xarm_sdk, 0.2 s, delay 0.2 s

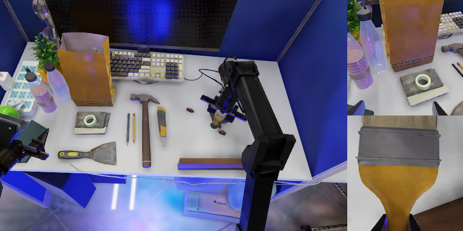R 408 -268 112, -11 8 -99, -53 -85 -1, 20. L 335 299 201, 88 -33 -34, -35 -94 0, 61. Camera 0 -5 846, 50 -12 -86, -7 -99 10
right.set_servo_cartesian([408.1, -267.5, 111.6, -179.5, 7.5, -32.1])
right.set_gripper_position(198)
left.set_servo_cartesian([335.2, 299.1, 200.8, 179.4, -69.9, -19.9])
left.set_gripper_position(594)

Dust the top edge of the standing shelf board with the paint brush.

right.set_servo_cartesian([473.3, -286.2, 111.4, -180.6, -3.5, -5.9])
right.set_gripper_position(0)
left.set_servo_cartesian([335.2, 299.0, 201.1, 179.5, -69.8, -19.9])
left.set_gripper_position(591)
